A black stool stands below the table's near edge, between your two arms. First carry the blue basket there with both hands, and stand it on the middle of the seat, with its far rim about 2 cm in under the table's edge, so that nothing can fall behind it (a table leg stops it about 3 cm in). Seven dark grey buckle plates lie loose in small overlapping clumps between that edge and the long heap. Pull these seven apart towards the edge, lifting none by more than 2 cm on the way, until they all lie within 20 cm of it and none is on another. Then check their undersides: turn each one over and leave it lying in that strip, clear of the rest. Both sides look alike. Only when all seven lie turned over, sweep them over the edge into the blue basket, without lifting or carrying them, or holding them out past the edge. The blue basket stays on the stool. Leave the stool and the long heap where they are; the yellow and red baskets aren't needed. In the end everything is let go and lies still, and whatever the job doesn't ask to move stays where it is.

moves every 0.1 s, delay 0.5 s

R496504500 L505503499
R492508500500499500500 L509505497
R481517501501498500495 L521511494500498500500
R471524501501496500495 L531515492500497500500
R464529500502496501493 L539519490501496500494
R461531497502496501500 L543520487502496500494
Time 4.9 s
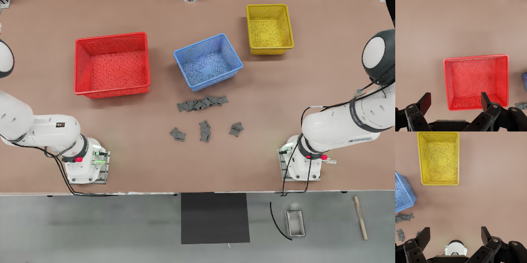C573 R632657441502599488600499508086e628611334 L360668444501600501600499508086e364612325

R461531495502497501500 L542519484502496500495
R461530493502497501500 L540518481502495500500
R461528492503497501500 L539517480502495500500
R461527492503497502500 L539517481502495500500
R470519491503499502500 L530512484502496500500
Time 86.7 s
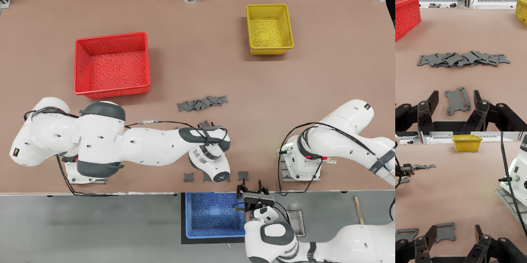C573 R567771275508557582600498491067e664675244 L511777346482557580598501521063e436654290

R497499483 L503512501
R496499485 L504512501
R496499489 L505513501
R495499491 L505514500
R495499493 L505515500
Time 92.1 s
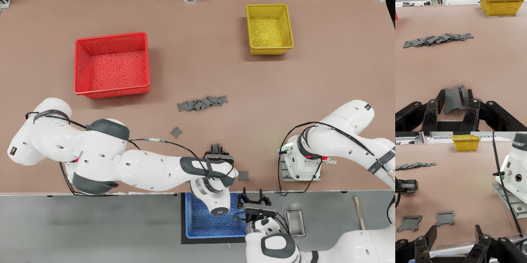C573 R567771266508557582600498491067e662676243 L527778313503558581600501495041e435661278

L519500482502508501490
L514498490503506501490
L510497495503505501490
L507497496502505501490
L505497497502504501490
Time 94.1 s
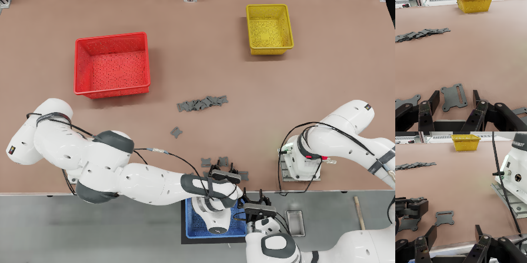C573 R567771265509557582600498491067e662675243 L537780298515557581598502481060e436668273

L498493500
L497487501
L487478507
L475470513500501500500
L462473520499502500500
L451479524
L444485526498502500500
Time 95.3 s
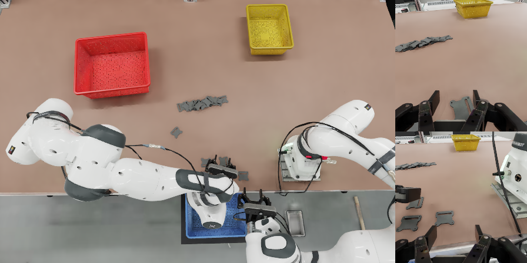C573 R567771265509557582600498491067e662675243 L532773304517556581597503478060e432657275

L459493517498502498500
L454495520497502498500
L463495516497501498500
L461494518497500498500
L460493518498501498500
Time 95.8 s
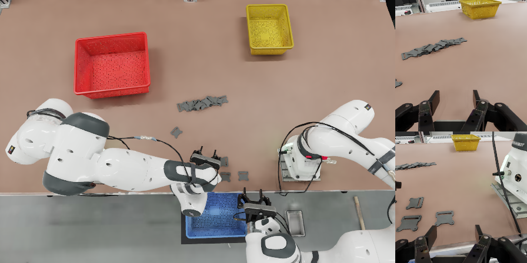C573 R567771265509557582600498491067e662675243 L515772313519556581597504475060e425644278

L456493521498501498500
L464493515498501498500
L462493516497501498500
L461492517497501497500
L457492520498501497500
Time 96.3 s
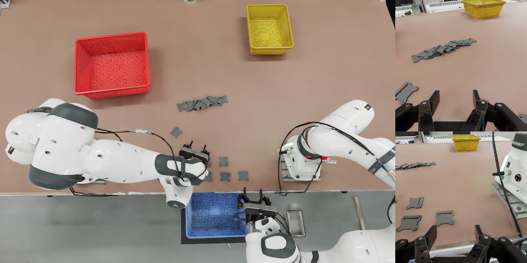C573 R567771266509557582600498491067e662675243 L503772320522556580596504471060e420637281

L465492515498501497500
L467494513498501497500
L471495511498501497500
L472496510498501497500
L475496509498500497500
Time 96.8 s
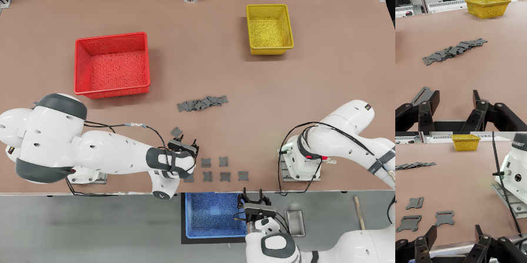C573 R567771266509557581600498491067e662675243 L489773328524556579595505468060e416631285

L480498507498500497500
L486500504498500497500
L490501502498500497500
L492502502498500497500
L493502502498500497500
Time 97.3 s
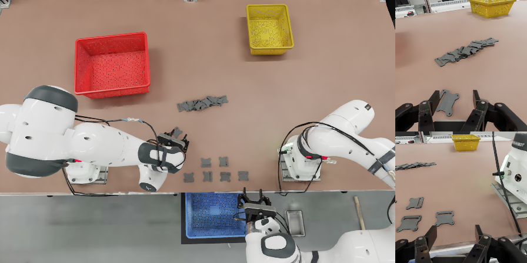C573 R567771266509557581600498491067e662675243 L478774334526556579594505466060e413628287

L494503503499499497500
L494505503499499497500
L496505502499499497500
L497504502499499496500
L498503501499500496500
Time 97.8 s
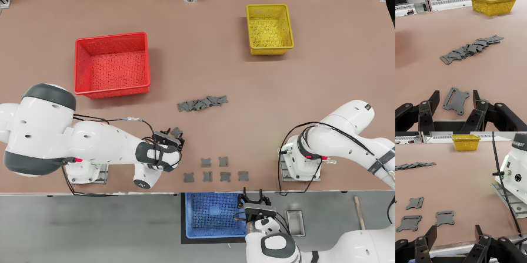C573 R567771266509557581600498491067e662675243 L475776335527557578593505464060e412627288

L499503501500500496500
L499503500500500496500
L499503500500499496500e502503496
L498503500500499496500e503502499
L499503501500499497500e503501502
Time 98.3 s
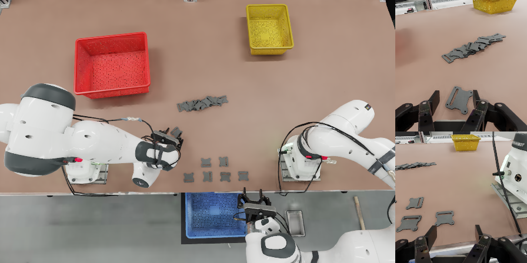C573 R567771266509557582600498491067e662675243 L473776336527558577593505464060e412627287

L500501501500499497500
L501500501500499497500
L501499500499499497500
L502499500499499497500
L502499500499499497500
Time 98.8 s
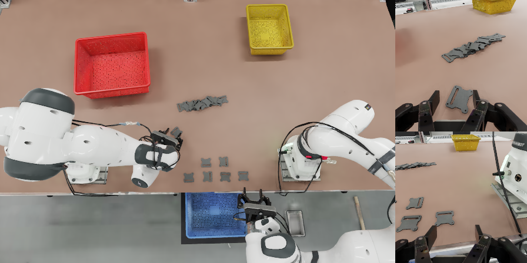C573 R567771266509557582600498491067e662675243 L473777336527557577593505464060e412628285

L501499500500499497500e501499504
Le501499504
hold
hold
hold
hold
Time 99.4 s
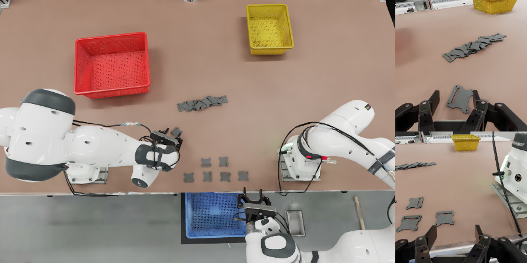C573 R567771266509557582600498491067e662675243 L473777336527557577593504464060e412628285

hold
hold
hold
hold
L499501500500500500500
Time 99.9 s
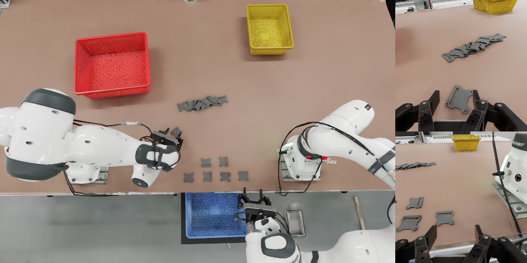C573 R567771266509557582600498491067e662675243 L473777336527557577594504465060e412628285

L499502500
L499505500
L498508501
L498509501e495518453
L498511500e484536412
L499511499e480546399
L503508499503502498500e481546409
L507505500505504498500
L506506502505503499500
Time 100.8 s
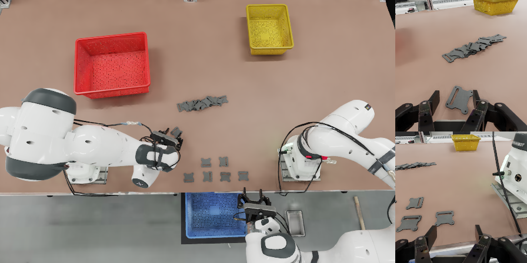C573 R567771266509557582600498491067e662675243 L473778336527557577594503465060e411630281

L505504504e498520477
L506502504e501510491
L504502503
L503502503
L503502501
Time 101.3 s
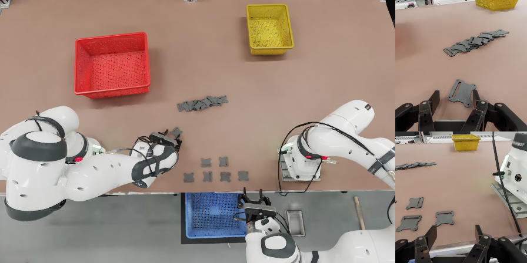C573 R567771265509557582600498491067e662675243 L471781335528557577593503465060e407639261

L503502501
L503502501498500500465
L503502501499500500465
L502502499500501501468e500505496
L499502496500502501481
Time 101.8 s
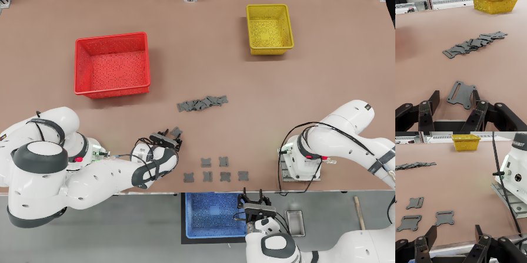C573 R567771265509557582600498491067e662675243 L472781336528556578593503465060e407642257

L499501495500502501481
L499501495501502501481e498500498
L498501495e499499499
L498501496
L498501496
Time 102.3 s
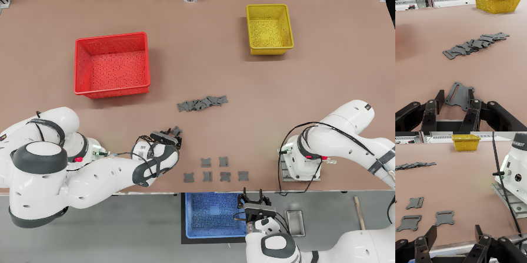C573 R567771265509557582600498491067e662675243 L473781337527557578594501466044e407642257

L498501496e499498501
L498501496e499498501
L498501496e499498501
L498501496e499498501
L498501496e499498501
L498501496e499498501
L498501496e499498501
L498501496e499498501
L498501496e499498501
R494500506 L498489495
R488500512500498500500 L498477495501501502490
R477501522501497500500 L499477493e490469526
R469500532502496500500 L499480490501500504490e492467531
R469499536503496500500 L496484489501500505490
R467499540503495501500 L497488485501497506490
R466498541504494501500 L500490482501495507490
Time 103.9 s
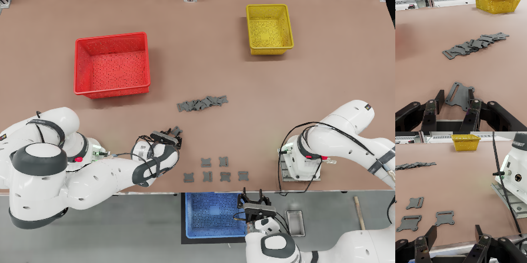C573 R567771266509557581600498491067e661675243 L473780337527557578594500467044e407642256

R468498539504494501500 L502490481502495508490e503479530
R468497539504494501500 L505491478502495508490e506482528
R466497540504494502500 L505491477501494508490
R468496538504494502500 L505489478501494508490
R469499538505494502500 L507488476501492508490
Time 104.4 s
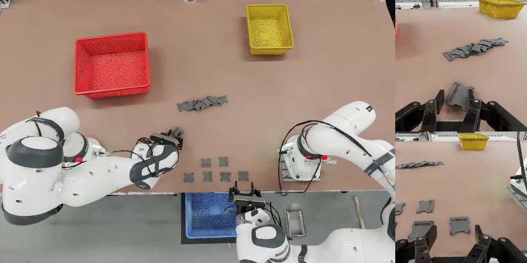C573 R555772275506558581600496495067e656677240 L474778334524556579596496474044e406638260

R469502538505494501500 L507487473501491508490
R476508531505495501500 L509488469501490508490
R482512524504495502500 L510489468501489508490
R489512517504496502500e493509498 L511490469501489509490
R493510510503497502500e496506499 L512492471502489509490
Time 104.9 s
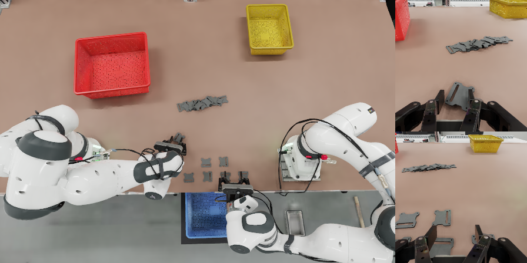C573 R543773287502557582600496501067e650681238 L477779326513557581599496486044e409638263

R496505506502498502500 L512494472502488509490
R497500504502499502500 L512495471502488509490
R497497502502499503500 L513496470502489509490
R497496502502499503500 L513497469502490509490
R497496502502499503500e499495500 L513498470501493509490
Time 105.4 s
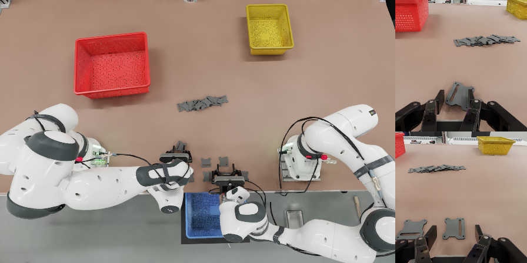C573 R537778294498555584600495505067e645684236 L480777313497559581600496506044e412641263

R498496502502500503500e499495500 L512499471501495510490
R499498502 L509498477500498510490
L506497483500500510490
L503495490500501509490
L500494494499502509490
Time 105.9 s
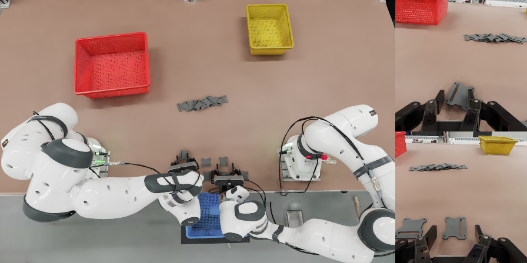C573 R536778295497554584600495506067e644685236 L485778302482558579597495525044e417648260

R502500500 L498494495498502509490
R502500500 L498494496498502509490
R503500499 L498494496498502509490
R503500499 L498494496498503509490
R503500499 L498494496498503509519
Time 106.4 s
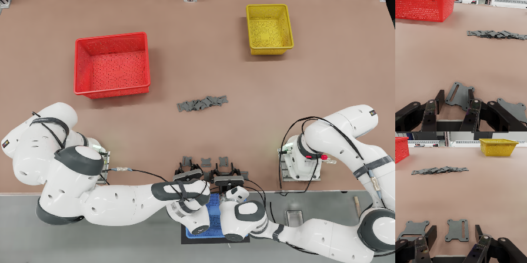C573 R536778295496553585600498506067e644685236 L488780297478557579595496529044e420655258

R503500499 L497494496499503507519
R502500500 L498494498499502506519
L498494500500502504509
L499496501
L499497501
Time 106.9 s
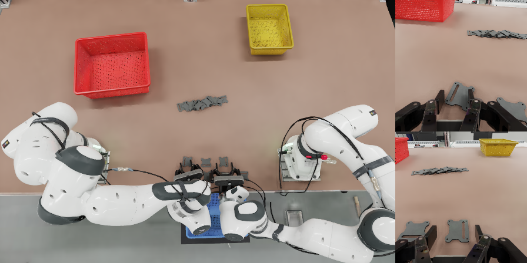C573 R536778295496553585600498506067e644685236 L488781296477557579596498529044e420655258

L499498501
L499498501
hold
hold
hold
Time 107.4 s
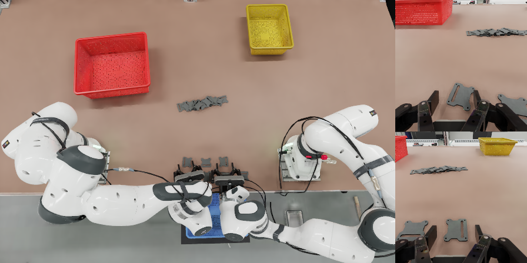C573 R536778295497554584600498505067e643683236 L488779295475556579596504528062e421655259

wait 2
L500493501
L500487501
L500482500500503500500
L501480500501506500500
L500481501501507500500
L500488501503513500500
Re498496500 L500495500504519499500
Re498496500 L501501499504524499500
L501505498504526499500
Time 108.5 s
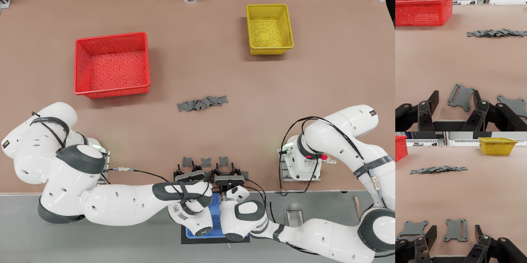C573 R536778295497554584600498505067e643683236 L488777295475557578596504527062e420654259

R501501499 L500504499503522499500
R501501499 L501502500502518498500
L502498501501512498500e492488503
L503496502500508497500e496489505
L503496502499505497500
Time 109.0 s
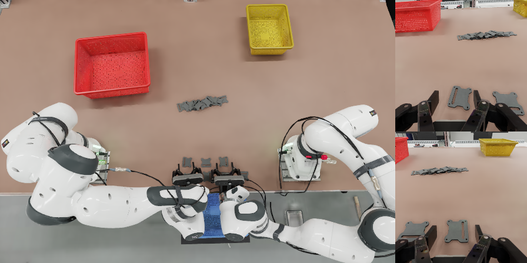C573 R536778295496553585600498506067e643683236 L488776294490554584600505509062e416650258

L503497500499503497500
L503499500499503497500
L503500500499503497500
L501501500499502498500
hold
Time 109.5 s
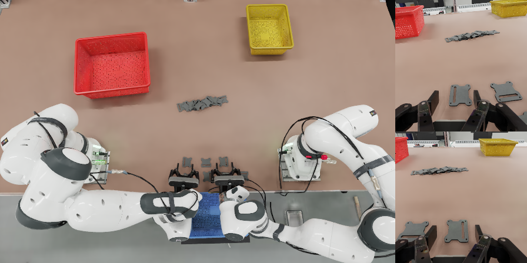C573 R536778295496553585600498506067e643683236 L488777294501551586600506495062e413649256

hold
hold
hold
hold
hold
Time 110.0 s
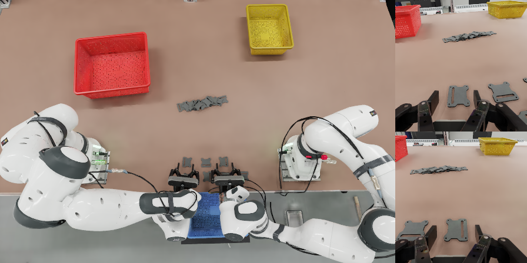C573 R536778295497554584600498505067e643682236 L489777294504552586600504493062e413648256

hold
R500501500 L501502500500499500500
R499503500 L502503500
R499505499 L502506501500497500500
R498507499 L503509501500496500500
R497508499 L503510500500496500500
R497509499 L504512499500496500500
R497509498 L504513498500497500500
R496509497 L503515497
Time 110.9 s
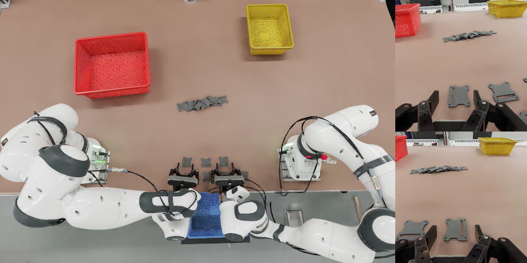C573 R536778295497554584600498505067e643682236 L489777294504552585600504493062e413647257

R496509497 L503516497
R495509497 L503516497
R495507497 L503514497
R495506497 L504512497
R495506497 L504511497
